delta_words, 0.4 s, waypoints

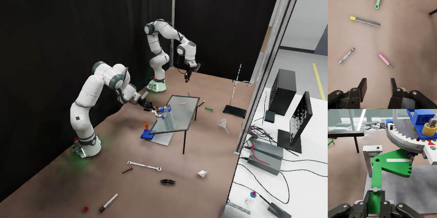R -84 1012 1344, 81 49 -32, -37 3 -93, 19. L 226 838 1593, -3 100 4, -45 2 -89, 44. Camera 1122, 0 60 80, 100 0 0

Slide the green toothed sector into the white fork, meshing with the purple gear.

R right 6 down 8 away 4 tipnear 1 ccw 2 close 19 L right 0 close 1
